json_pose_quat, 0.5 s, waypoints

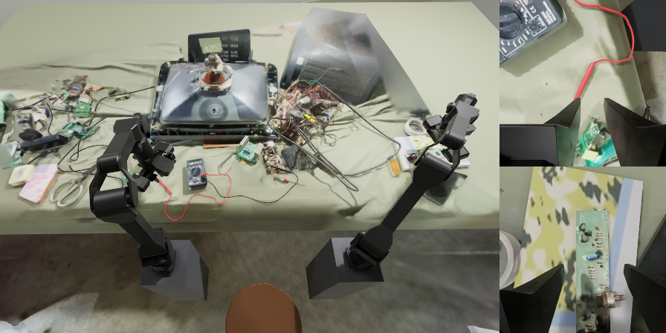R 394 -705 69, 10 -40 -91, -98 -18 -3, 56. L 263 351 90, -6 -5 -100, -92 38 4, 22. Camera -199 40 874, 54 -1 -84, -2 -100 0
{"right": {"position": [0.394, -0.705, 0.069], "rotation": [0.126, 0.750, -0.626, 0.172], "gripper": 0.056}, "left": {"position": [0.263, 0.351, 0.090], "rotation": [0.039, 0.555, -0.831, 0.004], "gripper": 0.022}}

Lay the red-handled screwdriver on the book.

{"right": {"position": [0.382, -0.694, 0.121], "rotation": [0.138, 0.786, -0.578, 0.168], "gripper": 0.057}, "left": {"rotation": [0.040, 0.555, -0.831, 0.004]}}
